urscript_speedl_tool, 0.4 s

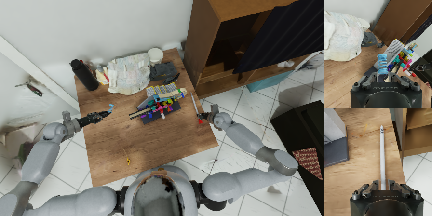R 258 1244 425, -27 86 43, 96 20 21, 22. L -337 1011 358, 71 46 53, 70 -53 -48, 27. Camera 1264, -1 93 36, 100 1 0

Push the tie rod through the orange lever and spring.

speedl(in_tool([-0.001, -0.001, 0.014, -0.02, -0.02, 0.00]), a=5) # right
rq_move(255) # right
speedl(in_tool([0.000, 0.000, 0.000, 0.00, 0.00, 0.00]), a=5) # left
rq_move(255) # left
